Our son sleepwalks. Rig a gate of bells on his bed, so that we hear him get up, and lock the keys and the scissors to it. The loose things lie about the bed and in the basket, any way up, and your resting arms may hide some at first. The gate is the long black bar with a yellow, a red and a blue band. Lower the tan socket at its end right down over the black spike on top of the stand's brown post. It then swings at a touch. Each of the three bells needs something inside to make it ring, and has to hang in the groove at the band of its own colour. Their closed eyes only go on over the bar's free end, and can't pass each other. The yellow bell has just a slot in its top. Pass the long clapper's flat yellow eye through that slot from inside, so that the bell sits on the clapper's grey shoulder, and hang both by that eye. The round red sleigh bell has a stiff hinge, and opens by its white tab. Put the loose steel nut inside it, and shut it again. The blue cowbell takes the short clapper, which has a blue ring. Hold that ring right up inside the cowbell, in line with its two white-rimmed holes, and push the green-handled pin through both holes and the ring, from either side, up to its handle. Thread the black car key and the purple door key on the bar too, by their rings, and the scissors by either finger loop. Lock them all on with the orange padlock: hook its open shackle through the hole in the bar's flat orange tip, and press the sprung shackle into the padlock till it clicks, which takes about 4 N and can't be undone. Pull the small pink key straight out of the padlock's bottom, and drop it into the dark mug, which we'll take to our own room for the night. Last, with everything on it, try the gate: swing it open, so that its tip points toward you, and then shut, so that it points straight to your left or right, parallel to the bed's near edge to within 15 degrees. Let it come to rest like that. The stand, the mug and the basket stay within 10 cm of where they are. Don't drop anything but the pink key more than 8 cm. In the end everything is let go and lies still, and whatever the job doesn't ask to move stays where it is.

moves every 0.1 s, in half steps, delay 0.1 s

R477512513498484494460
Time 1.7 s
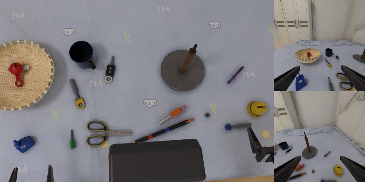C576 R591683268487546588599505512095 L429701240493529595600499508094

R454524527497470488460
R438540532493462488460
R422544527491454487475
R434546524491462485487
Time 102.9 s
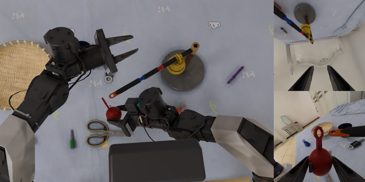C576 R483709280418555515543542580049 L502662320590518541464474590032

R500504504
hold
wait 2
R510504507
R517506513
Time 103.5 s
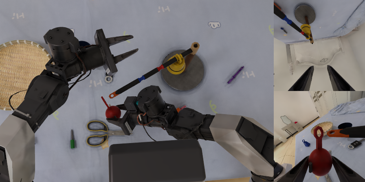C576 R483710281418555514543543580049 L502662320590518541464474590032

R519506515
R515500511
R513494509
R515494509
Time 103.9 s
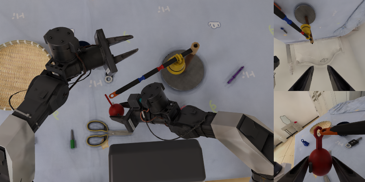C576 R486711283418556514543543579049 L502662320590518541464474590032

R519494511
R521494513
R517494511
R517494509
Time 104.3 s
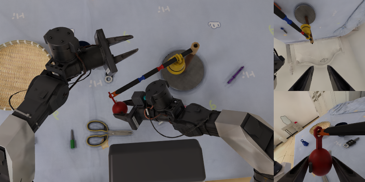C576 R489711285418556514543543579049 L502662320590518541464474590032

R516496507
R515494509
R515494511
R517494509
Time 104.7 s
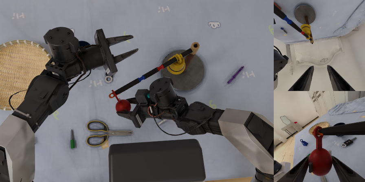C576 R491711286418556514543543579049 L502662320590518541464474590032

R514494507
R508496504
R504496502
R502496500
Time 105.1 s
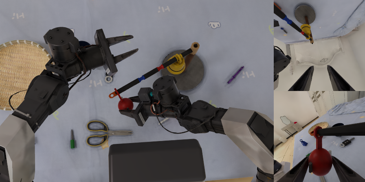C576 R493710287418556514543543579049 L502662320590518541464474590032

R502496500
R502496500
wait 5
R523500519500504500490
R544498541500508502490
R542498541502510500490
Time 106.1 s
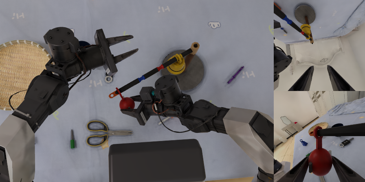C576 R497710290418555515544543579049 L502662320590518541464474590032

R544496541502510500490
R549496543500508500490
R542496539500508500490
R544496539502508500490
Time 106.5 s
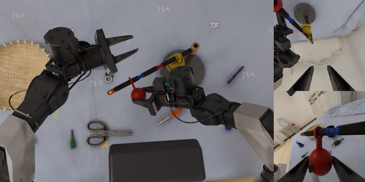C576 R506710298419555521549543576049 L502662320590518541464474590032

R550496539502508500490
R546498535500508500490
R540498529500508500490
R535498524
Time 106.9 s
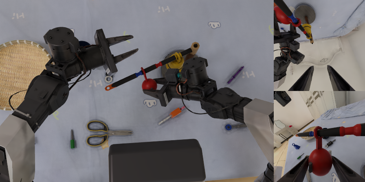C576 R513709304420555524551543574049 L502662320590518541464474590032

R535498522500504500490
R529498522
R521496517502504500490
R515498515
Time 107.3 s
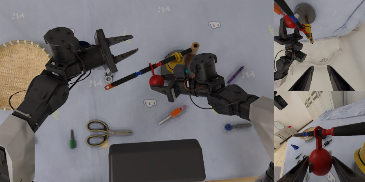C576 R519710307421555525553543573049 L502662320590518541464474590032

R513502511500504500490
R513504511
R513504509
R513504509
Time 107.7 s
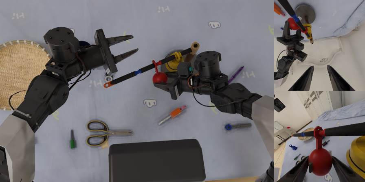C576 R521710309421555527554543572049 L502662320590518541464474590032

R511504509
R506504506
R502504502
hold
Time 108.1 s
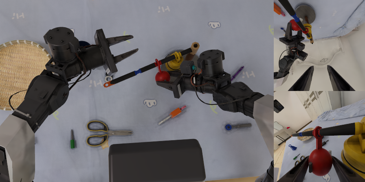C576 R523710310421555527554543572049 L502662320590518541464474590032

hold
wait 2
R500502502500502500524
R500502500500502500524
R500502500500502500520
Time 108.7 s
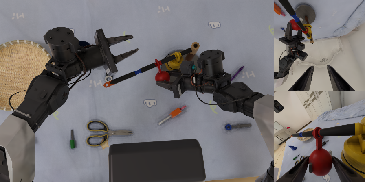C576 R523710310421555527554542572060 L502662320590518541464474590032

hold
hold
hold
hold
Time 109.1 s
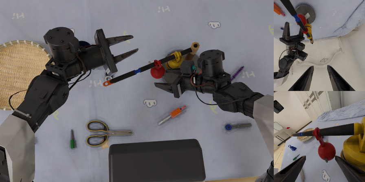C576 R523710310421555528555542572071 L502662320590518541464474590032

R518486493
R537474486
R549462485 L486528499507496512500
R549456487 L470554498517494523500
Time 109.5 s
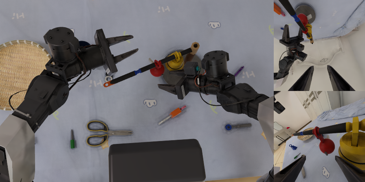C576 R528708308421555527555543571071 L502663320589520541465470589032

R535468490 L472548498511494519500
R543494491504494492500 L472534498509494517500
R557520487503486484500 L470530496513496519500
R571532488501486482500 L466536496513496521500
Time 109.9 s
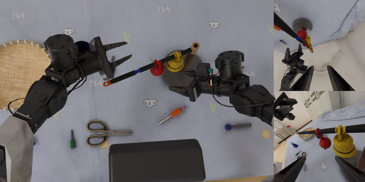C576 R535706306422558525554540575071 L497672319585528545467460586032

R548518497501494488500 L476524497507496514500
R548520495503494488500 L474520496507496514500
R557524489507486486500 L466522496509498521500
R571530488505486484500 L460530496509496523500
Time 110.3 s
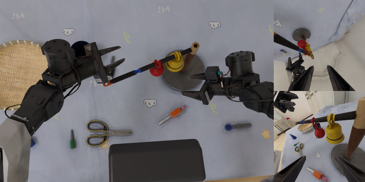C576 R547712303427566520550530581071 L491679318579536549473449581032

R549520493503492490500 L472518498507496514500
R547522491503492490500 L472518494505498516500
R557528485505486488500 L464520494509500521500
R569534484505486486500 L456524493507498522500
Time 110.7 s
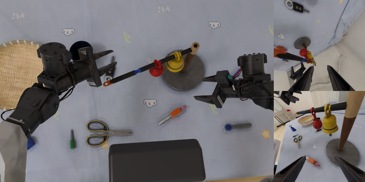C576 R558716301431571516544522587071 L485683318574543552480441578032

R549526489503492490500 L468516496505498516500
R547526487500490492500 L468514492505498516500
R555530481505484490500 L461518490505500520500
R569536480503486488500 L453522487505500524500
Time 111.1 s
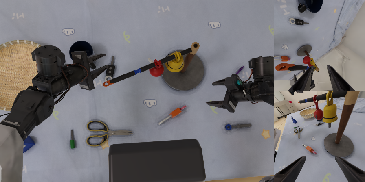C576 R568721298436575513536515592071 L479688316568551553488436576032

R547524487500492492500 L466512494505498516500
R545526483500490494500 L467512490503498516500
R555530479504484492500 L459518485505500522500
R568536474500486492500 L451520483503500524500
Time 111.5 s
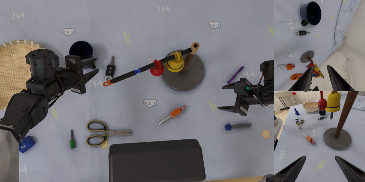C576 R577725295439578510528509596071 L473691315561557555496433574032

R545528483498492494500 L467512488501500516500
R545528481498490496500 L465512488503500516500
R554530475502484494500 L457516483503502522500
R566538470500486494500 L447520479500502526500
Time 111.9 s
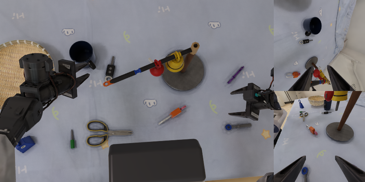C576 R587730291441581506517506598071 L465695312553564555507432573032

R545528479500490496500 L465510486501500516500
R544528477498490496500 L463512482501500516500
R552530471502484494500 L455518477501502522500
R564534466502484494500 L446520473501502524500
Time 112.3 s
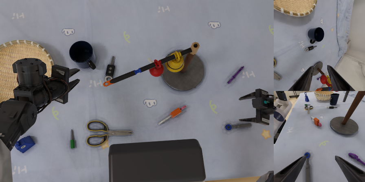C576 R597736287445583502506502600071 L458698309545571554518433572032

R544526473498492496500 L463510482501502516500
R542524470498490496500 L461512478499500516500
R548524465502482496500 L456516471501504522500
R561530458500482494500 L446522465498504526500
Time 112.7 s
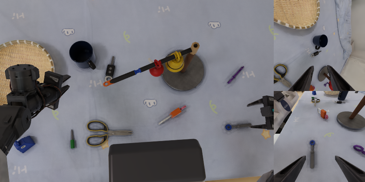C576 R608741280449586498493498600071 L448703303535577553531437571032

R542522468498490498500 L461512476499500516500
R517512485 L460514471499500516500
R502504496 L450520463499504524500
L442522458496504526500
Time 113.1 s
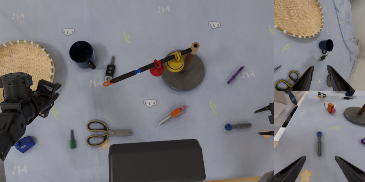C576 R613744276450586495489499599071 L440707297525582551542443571032

L443520456497504524500
L443524452496504526500
L443526450496504526500
L464514470497502516500
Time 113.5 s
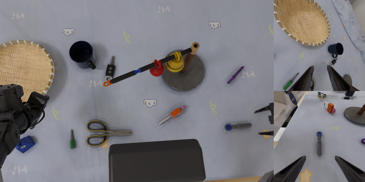C576 R613744276450586495489499599071 L429712288512587548555454570032

L464514468497502516500
L456520459497506520500
L447526447495504524500
L464516464497502516500
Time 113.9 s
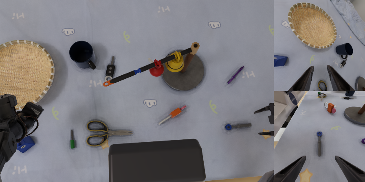C576 R613744276450586495489500599071 L421716281503589545563464569032

L466516464499502516500
L459520455499506522500
L451528443494504526500
L470516464497502516500
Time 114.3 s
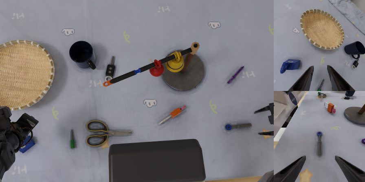C576 R613744276450586495489500599071 L415720274494590543569472567032

L470516462497502516500
L464518458497506522500
L463522450497502524500
L476512466499500516500
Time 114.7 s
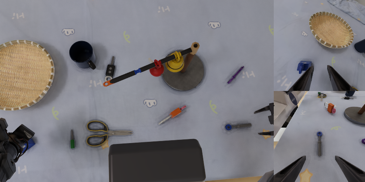C576 R613744276450586495489500599071 L408724266483589542575484565032

L482508471497502512500
L483506475497502512500
L484508473497500512500
L487506479497502510500
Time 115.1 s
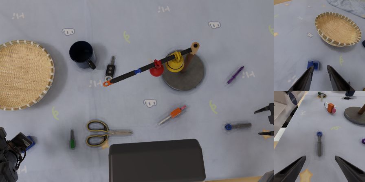C576 R613744276450586495489500599071 L405726261476588540577492564032

L489504483499502510500
L491502485500500508500
L491502485500500506500
L491502487500502508500
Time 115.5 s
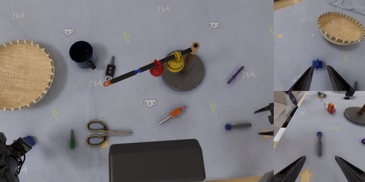C576 R613744276450586495489500599071 L402727257471587539578497563032

L491502487500500508500
L495502490
L496500496
hold
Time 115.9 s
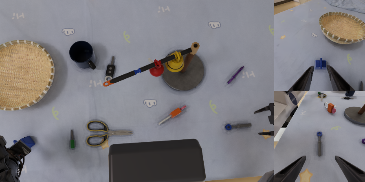C576 R613744276450586495489500599071 L401728255469587539578500563032

hold
hold
R500500500500500498465 L495526510
R500500500500500500465 L493548518
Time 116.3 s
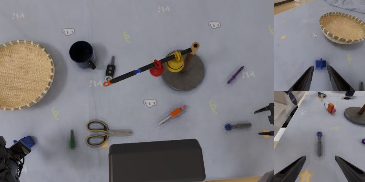C576 R613744276450586495488500599060 L400728257467585541578500562032

R500500500500500500477 L498550508492500496500
R494516498500500500495 L502542500490500495500
R488530497 L498528504
R484534493 L500524504
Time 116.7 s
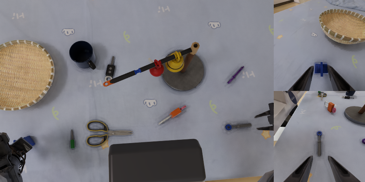C576 R613745276450587495488499599037 L399734258467586539578501563032

R486528493 L500522500
R488522495 L500518502
R492514498 L500512500
R494512498 L502508498
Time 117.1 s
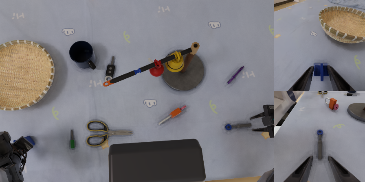C576 R611750276450587494488499599037 L399737259468586539578501562032

R494512498 L502504498
R492516498
R492516498
R492516498
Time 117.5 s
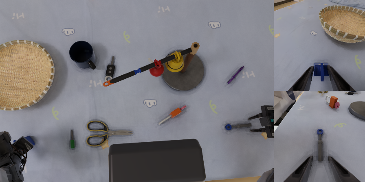C576 R610753275450587495488499599037 L399737259468587539578501563032

R494510500
R496504500
hold
hold
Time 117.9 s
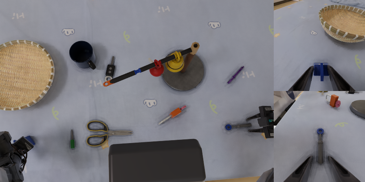C576 R609754275450586494488500599037 L399738259468587538578501562032

hold
R500500500500502500463 L500500500500500500468
R500502500500502500463 L500500500500500500468
R500500500500500500477 L500500500500500500482
R500500500500500500490
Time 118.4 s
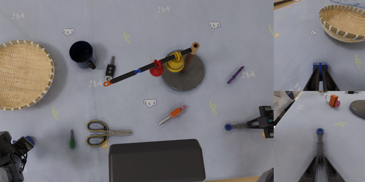C576 R609754275450586495488499599011 L399738259468587538578501563005

R500500498500500500490
R500500498500500500490
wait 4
R504478500 L502478498
R506456502 L504456496
R510440507 L504438498
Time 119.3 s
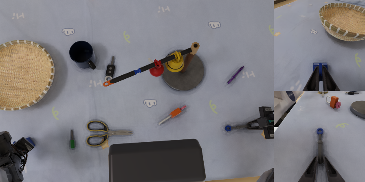C576 R609752274449586493488501599011 L400737257469588535578502563005

R513436509 L500426506508502504496
R510458507 L498448506508500504496
R506482506 L496472506508500504496
R502496504 L496492504
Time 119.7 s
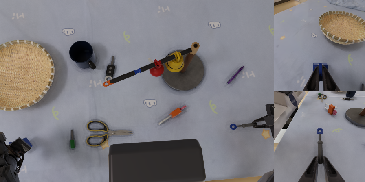C576 R610743275449586494489500599011 L401727257469587538578501562005

L496498500
hold
hold
hold
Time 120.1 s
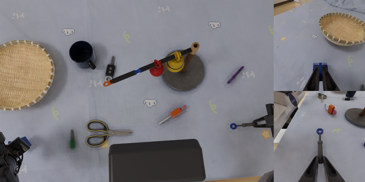C576 R610743275449586494488500599011 L400727258468587538578501562005

hold
R471492508500502500490 L509498511502510500496
R443486515500504500490 L521496521502520500496
R425480519502502500490 L526496526502524500496
R449484513 L519498517502516500496
